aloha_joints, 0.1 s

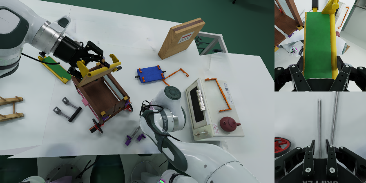R joints -17 -20 41 -150 21 132 48, 368 -211 72, -2 3 -100, -63 -78 -1, 31. L joints -8 -8 -8 -110 -61 93 -16, 440 50 411, -22 -83 -52, 32 -57 76, 73. Camera 150 11 868, 43 -18 -89, -2 -98 19
[-0.140, -0.146, -0.148, -1.915, -1.061, 1.629, -0.282, 0.83, -0.291, -0.355, 0.712, -2.624, 0.362, 2.304, 0.844, 0.35]

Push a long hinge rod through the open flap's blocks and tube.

[-0.140, -0.146, -0.148, -1.915, -1.061, 1.629, -0.282, 0.37, -0.292, -0.355, 0.714, -2.624, 0.362, 2.305, 0.844, 0.35]
